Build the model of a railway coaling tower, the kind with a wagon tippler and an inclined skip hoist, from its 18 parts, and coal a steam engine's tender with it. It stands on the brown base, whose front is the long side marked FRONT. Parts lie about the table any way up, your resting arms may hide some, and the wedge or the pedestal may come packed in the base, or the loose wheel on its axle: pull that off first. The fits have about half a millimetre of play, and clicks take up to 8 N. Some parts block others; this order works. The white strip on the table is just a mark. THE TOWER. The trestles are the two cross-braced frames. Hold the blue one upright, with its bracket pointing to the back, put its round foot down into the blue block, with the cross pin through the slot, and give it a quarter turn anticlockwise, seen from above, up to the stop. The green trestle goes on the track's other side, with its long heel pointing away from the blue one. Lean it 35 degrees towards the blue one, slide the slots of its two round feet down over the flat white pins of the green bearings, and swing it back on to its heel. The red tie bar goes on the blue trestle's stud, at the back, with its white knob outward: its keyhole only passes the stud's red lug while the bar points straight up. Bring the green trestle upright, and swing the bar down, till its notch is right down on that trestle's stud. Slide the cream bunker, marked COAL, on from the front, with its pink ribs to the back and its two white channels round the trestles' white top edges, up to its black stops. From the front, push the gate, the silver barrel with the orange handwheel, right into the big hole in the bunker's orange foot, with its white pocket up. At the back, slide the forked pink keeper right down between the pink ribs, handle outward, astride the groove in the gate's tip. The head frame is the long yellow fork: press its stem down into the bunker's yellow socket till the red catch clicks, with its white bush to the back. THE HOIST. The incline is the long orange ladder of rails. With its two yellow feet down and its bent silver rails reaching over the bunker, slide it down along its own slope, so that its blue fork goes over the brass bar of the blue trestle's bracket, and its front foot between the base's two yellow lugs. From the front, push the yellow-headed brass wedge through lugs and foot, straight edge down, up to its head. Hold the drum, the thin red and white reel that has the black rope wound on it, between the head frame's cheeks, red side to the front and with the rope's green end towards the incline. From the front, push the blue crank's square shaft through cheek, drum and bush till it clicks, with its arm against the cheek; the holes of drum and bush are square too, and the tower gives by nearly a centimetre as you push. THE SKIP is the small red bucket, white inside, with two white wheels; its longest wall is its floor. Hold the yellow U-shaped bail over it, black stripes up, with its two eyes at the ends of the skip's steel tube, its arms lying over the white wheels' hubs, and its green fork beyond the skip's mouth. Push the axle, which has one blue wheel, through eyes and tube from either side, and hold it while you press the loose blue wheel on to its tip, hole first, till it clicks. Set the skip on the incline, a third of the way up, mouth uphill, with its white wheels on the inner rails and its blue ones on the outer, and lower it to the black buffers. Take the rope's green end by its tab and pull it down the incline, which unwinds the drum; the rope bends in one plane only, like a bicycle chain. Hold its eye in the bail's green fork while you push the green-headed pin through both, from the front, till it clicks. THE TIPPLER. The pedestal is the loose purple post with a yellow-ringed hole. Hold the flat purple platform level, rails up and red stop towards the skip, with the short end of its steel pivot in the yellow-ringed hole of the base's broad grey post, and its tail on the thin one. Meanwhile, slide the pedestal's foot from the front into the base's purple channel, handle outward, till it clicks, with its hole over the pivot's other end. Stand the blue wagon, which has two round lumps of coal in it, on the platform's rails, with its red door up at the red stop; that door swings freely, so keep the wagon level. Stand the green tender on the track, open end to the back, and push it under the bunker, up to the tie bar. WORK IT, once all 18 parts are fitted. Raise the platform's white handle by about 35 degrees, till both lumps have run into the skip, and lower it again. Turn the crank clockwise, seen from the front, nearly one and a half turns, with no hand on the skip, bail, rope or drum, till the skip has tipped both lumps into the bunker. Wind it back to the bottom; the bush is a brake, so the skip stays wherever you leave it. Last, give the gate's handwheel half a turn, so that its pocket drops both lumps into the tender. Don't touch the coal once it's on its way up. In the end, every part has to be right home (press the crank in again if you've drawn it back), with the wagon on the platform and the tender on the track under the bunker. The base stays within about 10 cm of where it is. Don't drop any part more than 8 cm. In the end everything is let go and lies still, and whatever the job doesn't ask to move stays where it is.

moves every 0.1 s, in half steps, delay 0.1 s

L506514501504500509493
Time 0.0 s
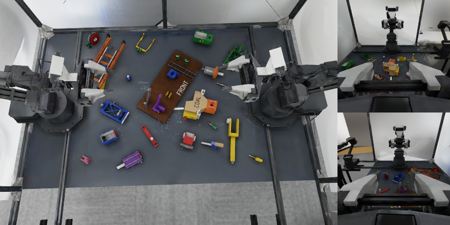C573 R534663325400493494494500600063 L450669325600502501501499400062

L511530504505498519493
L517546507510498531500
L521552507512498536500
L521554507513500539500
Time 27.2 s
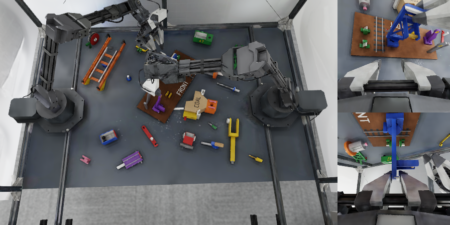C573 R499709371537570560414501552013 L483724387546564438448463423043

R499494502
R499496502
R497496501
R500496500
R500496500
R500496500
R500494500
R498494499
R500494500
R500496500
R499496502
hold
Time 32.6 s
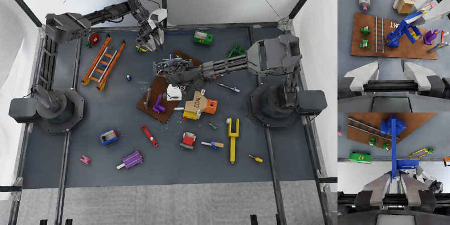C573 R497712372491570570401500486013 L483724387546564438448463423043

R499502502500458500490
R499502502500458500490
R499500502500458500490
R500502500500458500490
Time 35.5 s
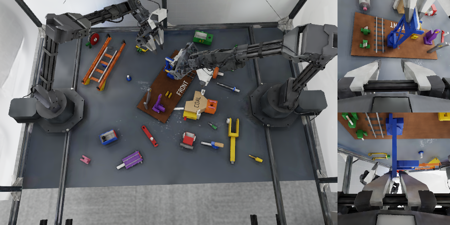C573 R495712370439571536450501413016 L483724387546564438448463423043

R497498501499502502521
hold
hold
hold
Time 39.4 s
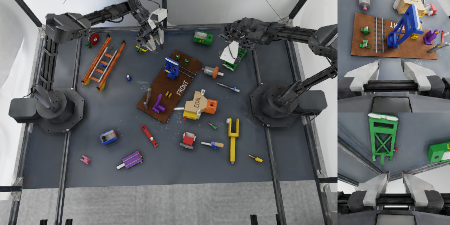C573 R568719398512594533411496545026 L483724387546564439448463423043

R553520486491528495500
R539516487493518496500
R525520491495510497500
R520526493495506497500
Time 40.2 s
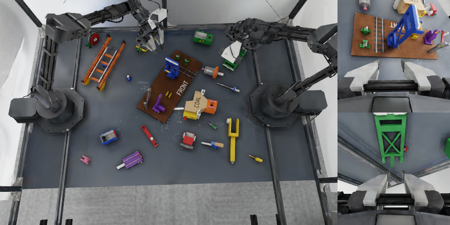C573 R575724398517594529418497557026 L483724387546564439448463423043

R517528494495502497500
R518526492495502497500
R515520490496502495500
R514516492496502495500
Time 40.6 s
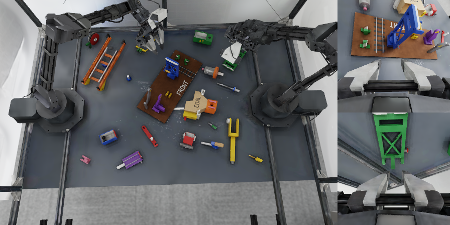C573 R576726399517594529418497557026 L483724387546564439448463423043

R513514489495502497500
R511512488495502497500
R512512491495502497500
R510512490495500497500
R510510490496500495500
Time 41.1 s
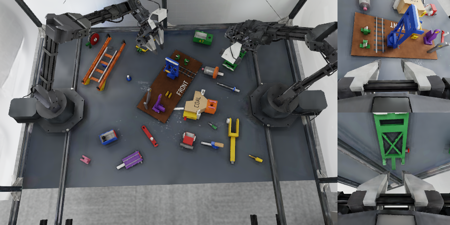C573 R576726398518594528419498558026 L483724387546564439448463423043

R507508492
R504504497
hold
hold
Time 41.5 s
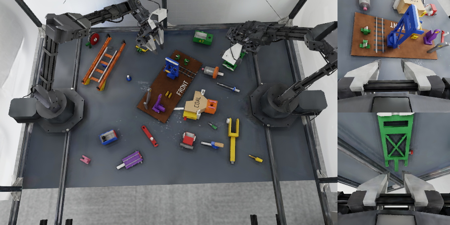C573 R577727398519594527419500558026 L483724387546564439448463423043

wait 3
R500510504
R501522507
R504530509
R505530512
R506528510
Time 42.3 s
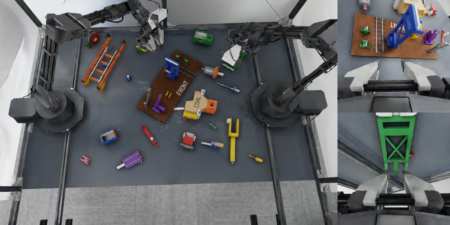C573 R578732399519594527418501557026 L483724387546564439448463423043

R505522507
R504518505
R504516505
R504516505
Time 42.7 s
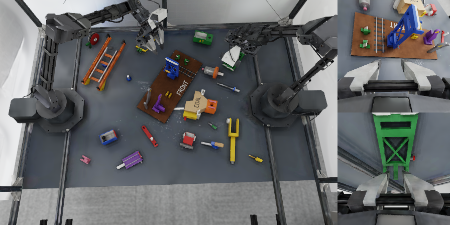C573 R578735400519594527418501557026 L483724387546564439448463423043

R504516505
R503514506
R503510502
R503504502
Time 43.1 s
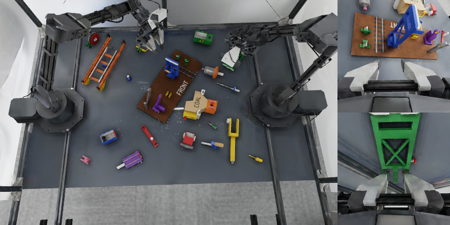C573 R579738401519594527418501557026 L483724387546564439448463423043

hold
hold
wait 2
R500500500500502500474
R501500498500502500474
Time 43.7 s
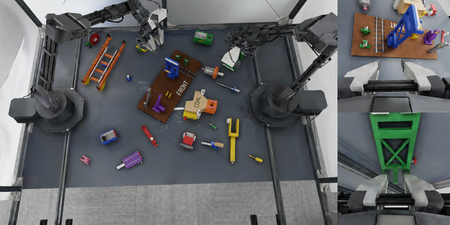C573 R579738401519594527418501557012 L483724387546564439448463423043

R501500498500502500488
R500500500500500500491
R500500500500500500491
R500500500500500500491
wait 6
R500476500
R500452500
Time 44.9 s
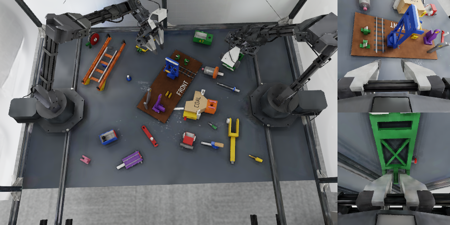C573 R579738400520595526418501558010 L483724387546564439448463423043

R468426500502506508491
R433410501507512516491
R404410492506510522491
R389416481506510526491
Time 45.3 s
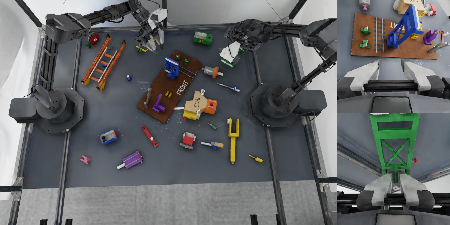C573 R572726399517595525422497563010 L483724387546564439448463423043

R388418472503512527491
R392416465501512528491
R395416455498508529491
R398414450498508529491
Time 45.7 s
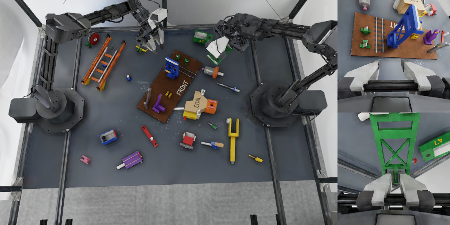C573 R556715393506597524429487570010 L483724387546564439448463423043

R404412442495506529491
R408412435493504528491
R414410429490504526491
R418408425490502526491
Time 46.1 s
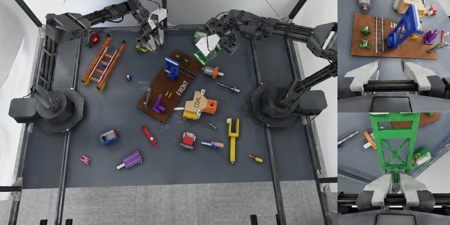C573 R541703383494598518435482574010 L483724387546564439448463423043

R425408417487500527491
R431408411485500526491
R445416421487498523491
R456426432489498519491
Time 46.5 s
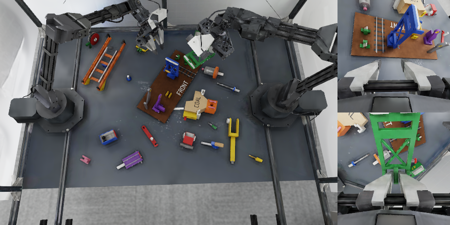C573 R531691369484598510438482576010 L483724387546564439448463423043

R471446458494498515491
R482464479499498511491
R487474490500498509491
R488476493500498509491
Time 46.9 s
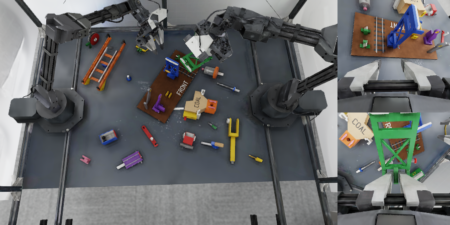C573 R529687364481598507438483577010 L483724387546564439448463423043

R488476493501498510491
R489476496502498508491
R490482497502498505491
R495490497
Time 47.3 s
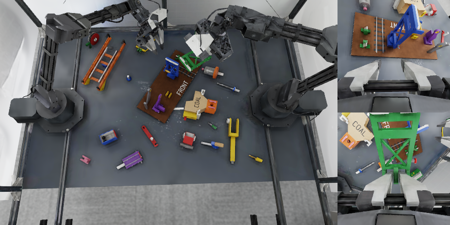C573 R528685364479597507439481577010 L483724387546564439448463423043

R497494496
hold
hold
L500472500500500500488
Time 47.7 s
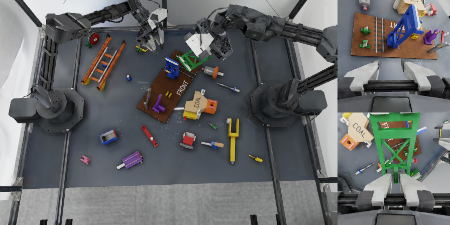C573 R527684364478597507439480576010 L483724387546564439448463423043

L501444498500498500488
L513424493494486503493
L525420484489474508500
L532432476485468510500
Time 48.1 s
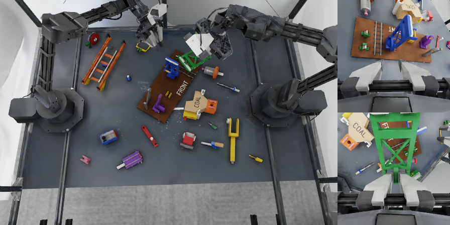C573 R527684364478597507438480576010 L484714387549563440456458421032

L535444469483466509500
L531456465478466511500
L528460466478466511500
L525460468476466510500
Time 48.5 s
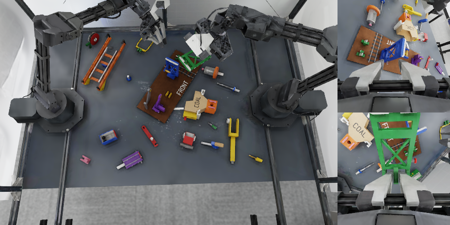C573 R527684364478597507438480576010 L490705382557560444478446419032

L525462468475466511500
L524464470474466510500
L522464469474468510500
L519464470472468509500
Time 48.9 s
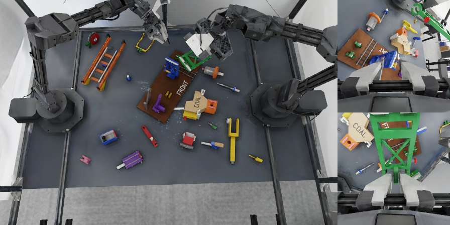C573 R527684364478597507438480576010 L494698378565556448499433426032

L517466470472468509500
L516466472472468509500
L517468470472470509500
L514468471470470508500
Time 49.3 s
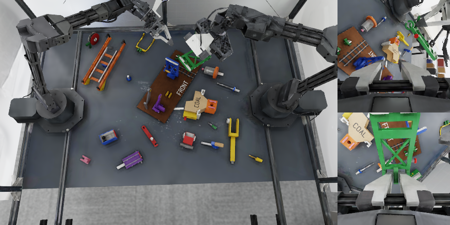C573 R527684364478597507438480576010 L497691373572551453517421441032

L511470472468472507500
L511470472468472507500
L510472474468472507500
L508474473468472507500
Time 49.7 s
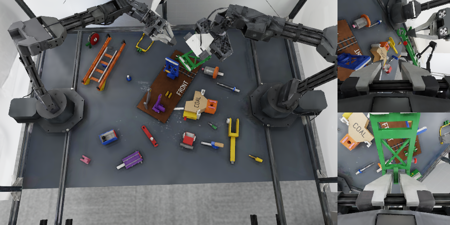C573 R527684364478597507438480576010 L500684369578545457530412462032

L507476474467472509500
L506476473466474508500
L503478474466474508500
L502482476466476508500
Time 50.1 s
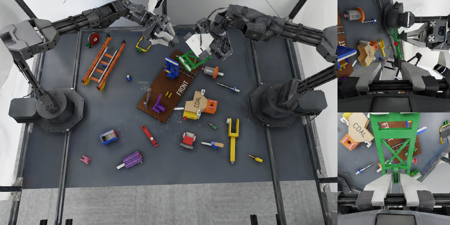C573 R527684364478597507438480576010 L501678365583540462539409488032

L503480479467476507500
L508494482476484505500
L513508484486492504500
L514516487494496503500
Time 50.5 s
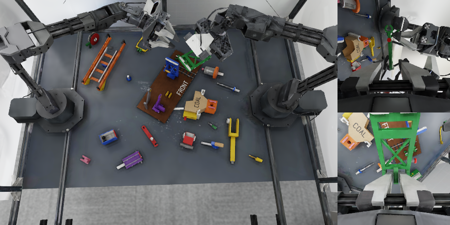C573 R527684364478597507438480576010 L502674362586536465541409506032

L515518490495498504500
L517522491495498504500
L517522491495498504500
L515524494495498504500
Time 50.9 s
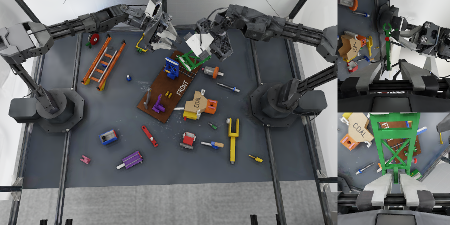C573 R527684364478597507438480576010 L504673360587536466540409508032

L510524499
L508524502
L506524501
L506524501
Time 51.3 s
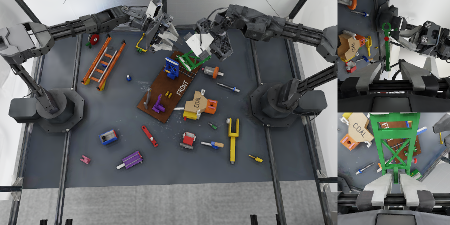C573 R527684364478597507438480576010 L504674360587535466540409509032

L506522501
L504518500
L503510499
L503504499
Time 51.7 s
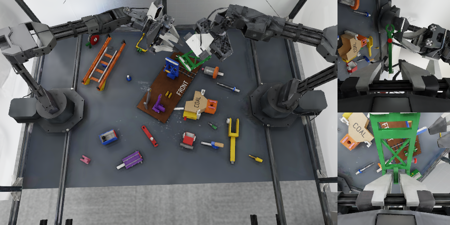C573 R527684364478597507438480576010 L505676360586536466542410510032

L500502500
hold
hold
L508504498
L518510492
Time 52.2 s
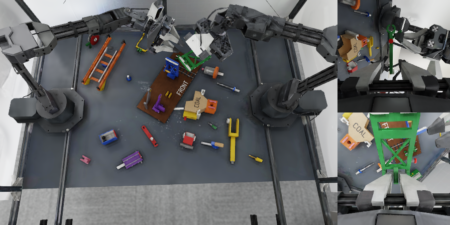C573 R527684364478597507438480576010 L505677360586537466542410510032

L528514491
L529508489
L525504491
L521502496
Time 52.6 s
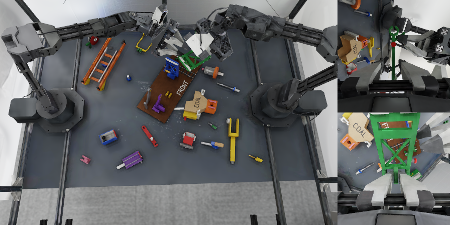C573 R527684364478597507438480576010 L510680358586537465543410510032

L518498496
L518502496
L515500497
L515498497
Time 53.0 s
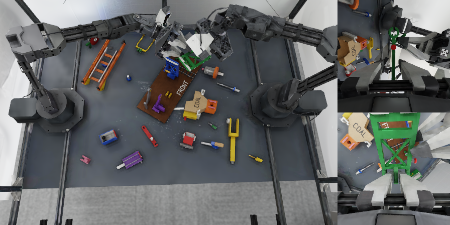C573 R527684364478597507438480576010 L513681357586537465543410510032

L515498494
L510496499
L507496499
L503492502
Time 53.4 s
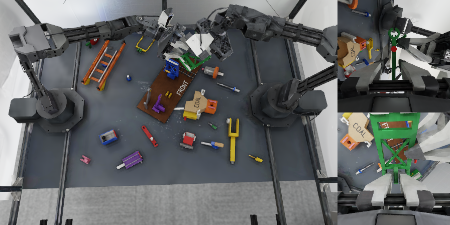C573 R527684364478597507438480576010 L514682356586537465543410510032

L503492504
L502492501
L501492503
L502494501
L502494501
hold
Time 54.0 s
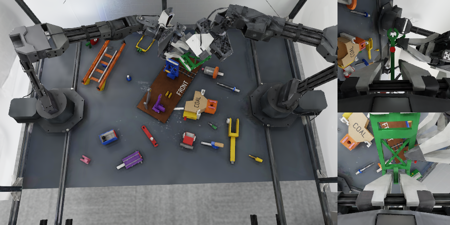C573 R527684364478597507438480576010 L515681356586537465542410510032

hold
L500500500503500499468
L500500500503500499468
L498500499500500500482
